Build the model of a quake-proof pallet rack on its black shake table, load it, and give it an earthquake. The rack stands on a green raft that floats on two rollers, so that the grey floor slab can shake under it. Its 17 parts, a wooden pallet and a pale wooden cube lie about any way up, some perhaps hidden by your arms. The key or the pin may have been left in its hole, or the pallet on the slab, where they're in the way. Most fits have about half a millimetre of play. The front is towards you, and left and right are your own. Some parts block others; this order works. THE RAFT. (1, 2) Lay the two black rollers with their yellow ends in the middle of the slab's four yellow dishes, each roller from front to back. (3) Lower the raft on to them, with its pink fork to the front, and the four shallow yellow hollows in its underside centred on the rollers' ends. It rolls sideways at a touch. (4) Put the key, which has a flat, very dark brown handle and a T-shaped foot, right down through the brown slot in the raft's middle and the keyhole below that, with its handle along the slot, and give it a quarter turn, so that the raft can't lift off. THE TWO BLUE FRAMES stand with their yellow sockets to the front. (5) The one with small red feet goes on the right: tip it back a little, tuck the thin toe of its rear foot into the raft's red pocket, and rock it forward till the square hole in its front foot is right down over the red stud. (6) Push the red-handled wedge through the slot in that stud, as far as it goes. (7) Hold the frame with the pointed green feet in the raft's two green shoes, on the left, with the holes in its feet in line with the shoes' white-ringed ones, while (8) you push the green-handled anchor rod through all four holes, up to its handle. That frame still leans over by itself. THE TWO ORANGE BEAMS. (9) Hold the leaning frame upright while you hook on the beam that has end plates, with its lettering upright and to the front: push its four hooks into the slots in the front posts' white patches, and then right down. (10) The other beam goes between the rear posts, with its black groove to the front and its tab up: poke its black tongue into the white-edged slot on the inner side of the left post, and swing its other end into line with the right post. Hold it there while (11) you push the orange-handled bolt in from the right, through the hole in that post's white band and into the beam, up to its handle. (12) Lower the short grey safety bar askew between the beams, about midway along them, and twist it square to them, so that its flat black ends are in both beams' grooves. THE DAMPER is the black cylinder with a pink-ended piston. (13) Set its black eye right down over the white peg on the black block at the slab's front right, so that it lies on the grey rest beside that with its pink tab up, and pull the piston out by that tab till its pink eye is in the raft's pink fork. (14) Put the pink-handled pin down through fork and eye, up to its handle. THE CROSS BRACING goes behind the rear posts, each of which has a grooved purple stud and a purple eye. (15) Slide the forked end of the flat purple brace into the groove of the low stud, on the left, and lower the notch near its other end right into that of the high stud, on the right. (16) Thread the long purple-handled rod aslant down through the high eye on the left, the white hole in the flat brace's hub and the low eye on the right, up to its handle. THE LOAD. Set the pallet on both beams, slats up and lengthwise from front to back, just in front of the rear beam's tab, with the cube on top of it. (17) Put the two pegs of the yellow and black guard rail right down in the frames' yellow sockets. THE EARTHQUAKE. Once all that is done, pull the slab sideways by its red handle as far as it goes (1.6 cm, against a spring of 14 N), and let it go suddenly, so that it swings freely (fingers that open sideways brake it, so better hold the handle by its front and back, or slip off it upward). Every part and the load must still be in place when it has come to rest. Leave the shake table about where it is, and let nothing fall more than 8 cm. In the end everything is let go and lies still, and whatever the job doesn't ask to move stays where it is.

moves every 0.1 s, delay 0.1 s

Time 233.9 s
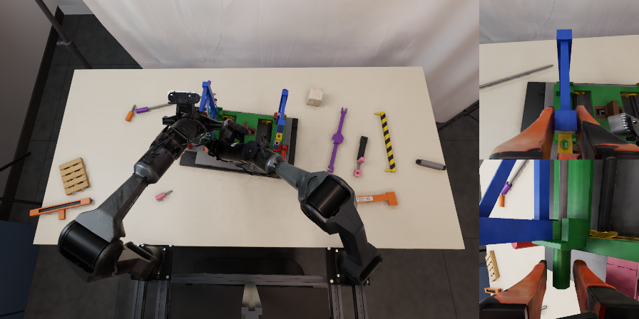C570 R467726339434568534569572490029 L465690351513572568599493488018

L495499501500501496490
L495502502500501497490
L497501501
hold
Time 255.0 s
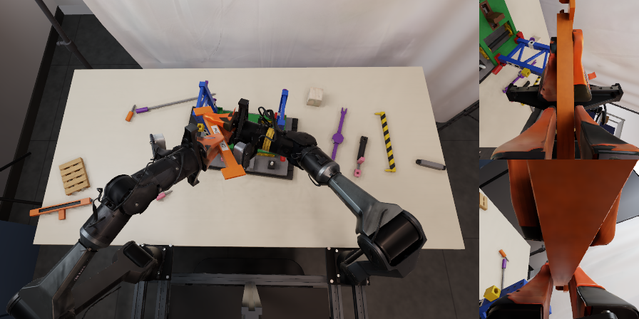C570 R476658330406504534511411544016 L484652315569540561513411544016

R501500501500500500486
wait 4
L500500500499500499514
L500500500499500499514
L501500500500500500511
R500498498
R499498497
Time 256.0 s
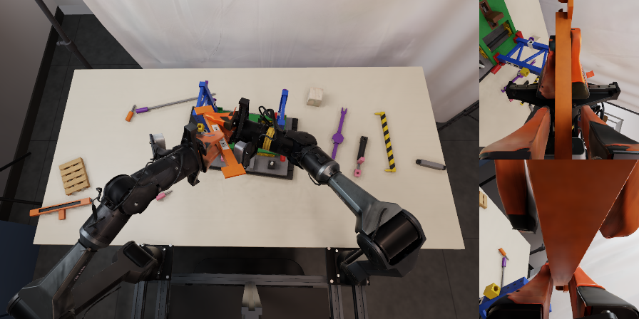C570 R476659331406505534511411544016 L484651315569540561512411544028

R499498498
R499498498
R499498498
R499498498
R499498498
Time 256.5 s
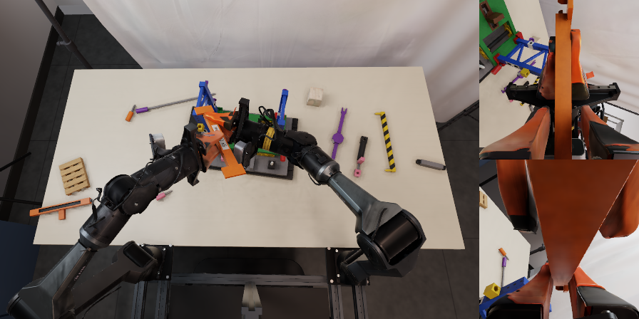C570 R476659331406505534511411544016 L484651315569540561512411544028

R499498498
R499498498
R500498499
hold
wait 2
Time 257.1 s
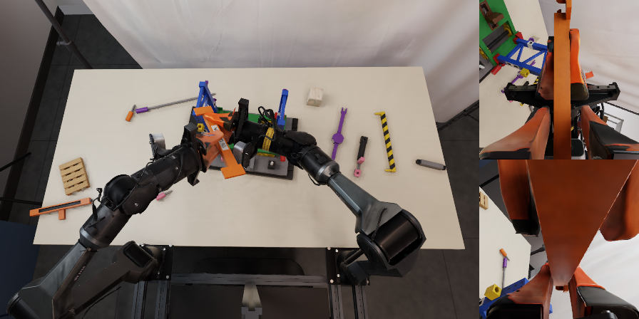C570 R476659331406505534511411544016 L484651315569540561512411544028

hold
R504496501495504503490 L494498493
R508493503490507505490 L488496486500501501500
R514492510480514509490 L481491479
R519495516471519511490 L477489476
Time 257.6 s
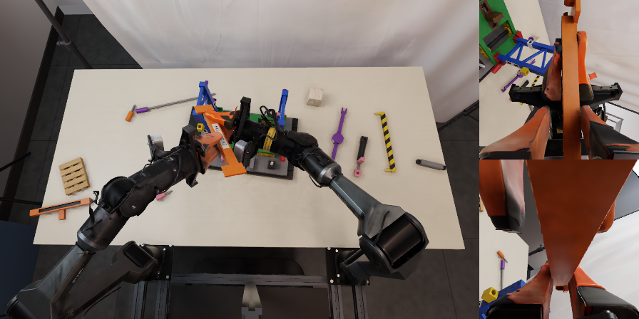C570 R476656330407503536515413547016 L483650313569539561512411543028

R528498523462525515490 L477498483501501507500
R532501524458527518490 L479504492503502511500
R531511516456526518490 L480515508506503520500
R530519511455524519490 L480525518508503528500
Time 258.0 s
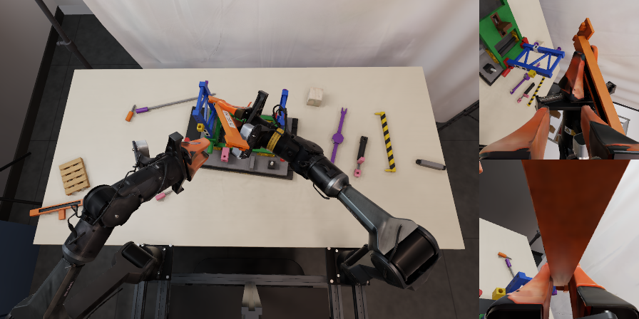C570 R484653336418505557544441568016 L476649310566543562519411541028

R529527505454523519490 L478535524508506535500
R528532500454523519490 L474544529508507540500
R525538494454522518490 L471552526505510543500
R522541489454521517490 L470556523503512544500
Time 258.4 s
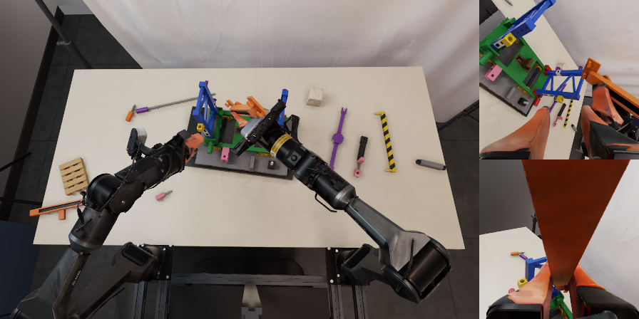C570 R493658337432520571570490570016 L469660318552558563553420530028

R517543484454521517490 L468558520501515544500
R515544482455522516490 L468556518499516544500
R511546480455523515490 L475544521501517540500
R508548478456522513490 L483533525504518537500
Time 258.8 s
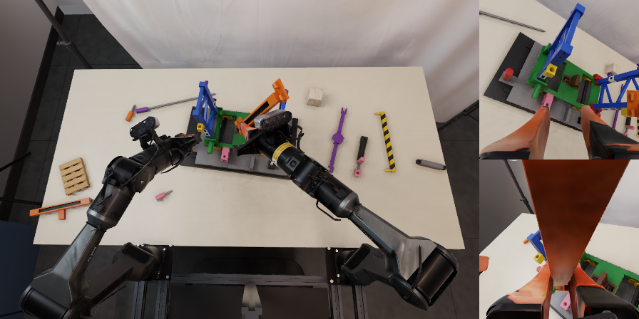C570 R498669332443543570582537544016 L460677325529576559587454517028

R504546474455523513490 L493521530507518530500
R500545472455523513490 L502510535510517524500
R495545471455523512490 L509498536512514515500
R492545471455524511490 L512491534512511509500
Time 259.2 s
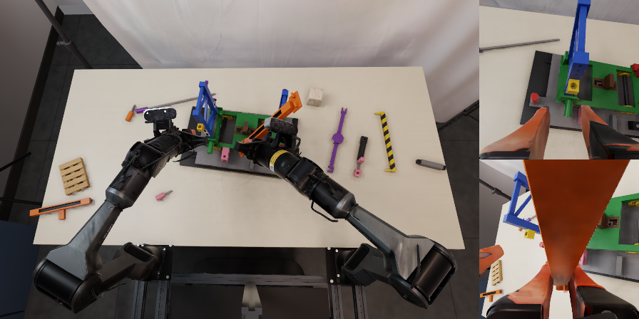C570 R499680325449562559579562503016 L457686333515580559598482499028

R488542475455525511490 L510490526509506503500
R486539478455527510490 L508491520506502499500
R481535484456527511490 L504495511503500499500
R477533489457528511490 L500497506
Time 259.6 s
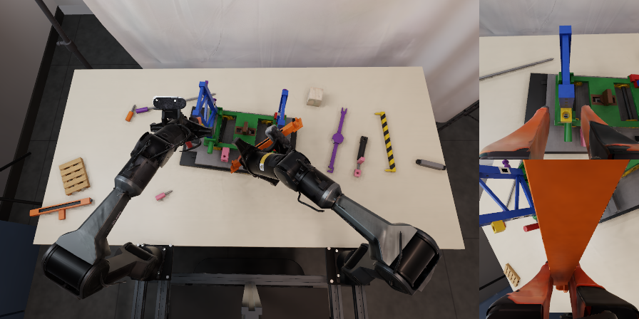C570 R494692317452580536558559445016 L461683343516574566599489488028

R473531500459529512490 L498499502
R470529508460530512490 L498499501
R471527521464529513490 L498499501
R472526530468528513490 L498499501
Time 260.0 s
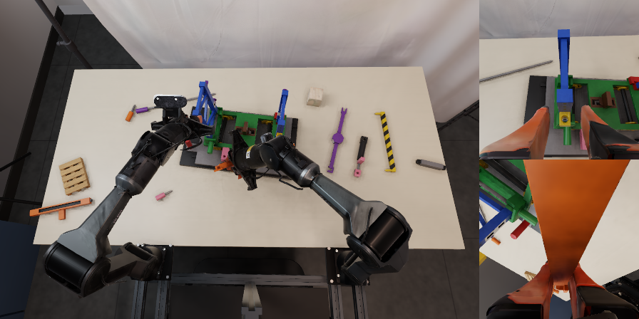C570 R485700318447583516525534409016 L461683344516573566599489488028

R477523538475526513490 L498499501
R481520542480523512490
R488517539485518510490
R492514537489515508490
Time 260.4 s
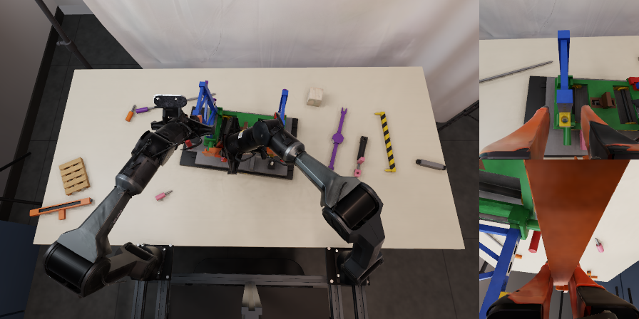C570 R477706331439578512493509401016 L461683344516573566599489488028

R496512524493508505490
R497511513494503502490
R498509505496500501490
R500508500497499500490
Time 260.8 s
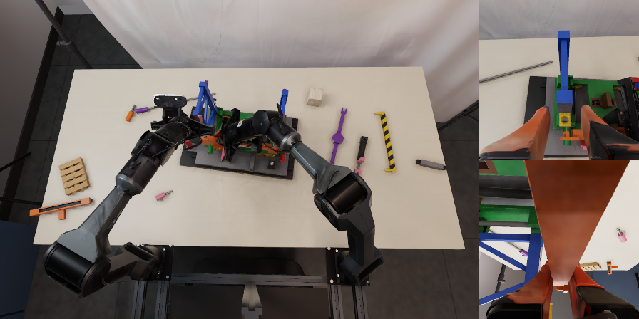C570 R474708339435575513483503402016 L461683344516573566599489488028

R502508497497499499490
R502508497497499499490
R502508497497499499490
R502508497497499498490
R502507497497499499490
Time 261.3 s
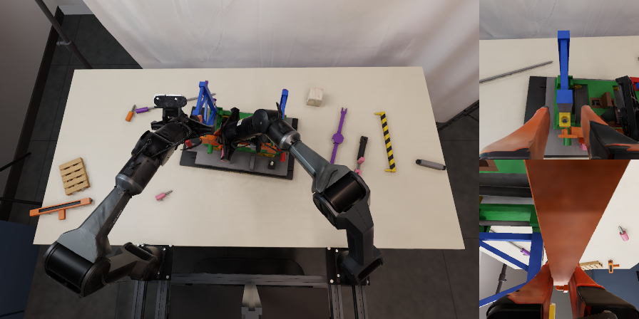C570 R474708340435575513482502402016 L461683344516573566599489488028

R502505498
R502503499
hold
hold
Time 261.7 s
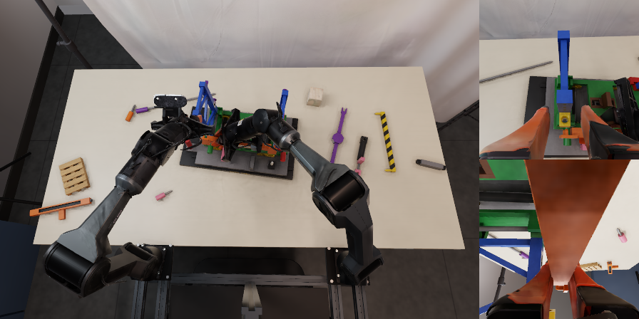C570 R474709339435575512482500402016 L461683344516573566599489488028

L499509504499499499500
L498517509
L500521514
L503524515499499499500
L507517514500500499500
L509512512501501499500
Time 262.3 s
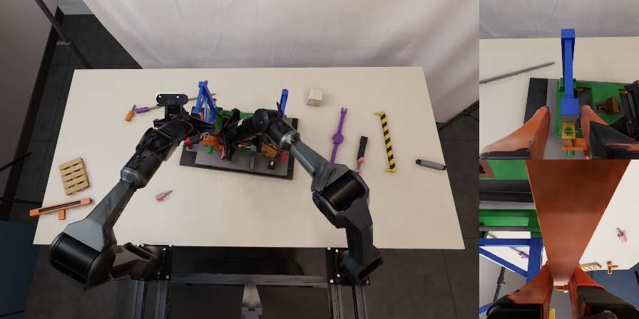C570 R474709339435575511483500402016 L461688349516573566599489489028

L506506507
L504501504
L503499501
L502500501
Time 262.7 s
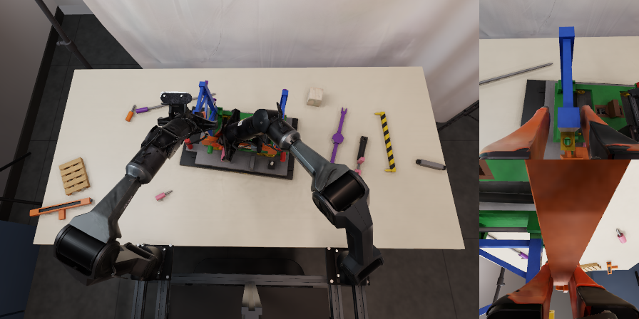C570 R475709339435576511483500402016 L463690351516573567599489488028

L502500501500500499471
L501500501500500499471
L501500500500500500483
L502500500500500500483
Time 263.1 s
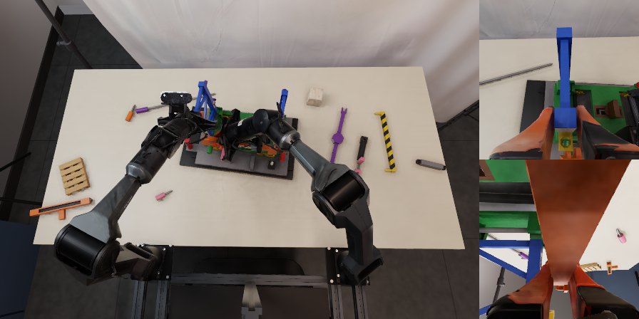C570 R475709339435576511483500402016 L463690351516572567599489488018

L501500500500500499483
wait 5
L503501498499501502490
L505502496499501504490
L506501497499500506490
L506501496500500507490
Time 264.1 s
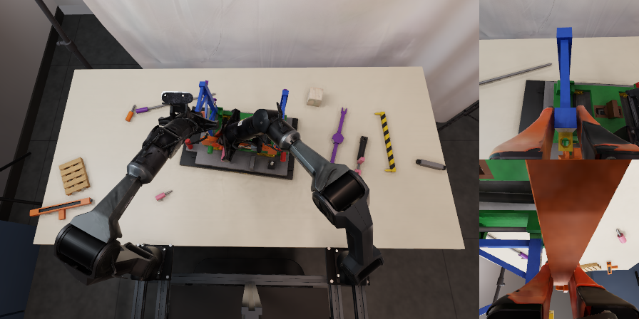C570 R475709339435576511483500402016 L464690351516573567599489488018

L506501496500500507490
L505501496500500507490
L505501497500500507490
L505501497499500507490
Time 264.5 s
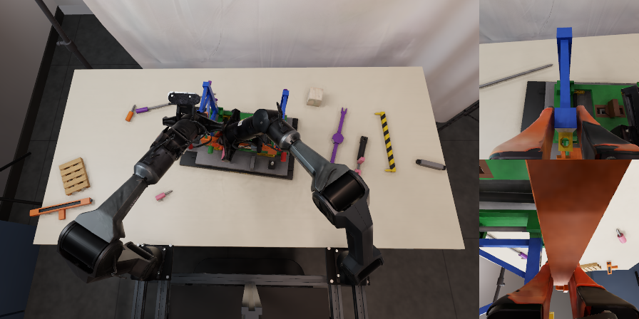C570 R475709339435576511483500402016 L466690351512573568599495488018

L504500498500500507490
L504500500501500506490
L502500500501500504490
L500500500500500503490
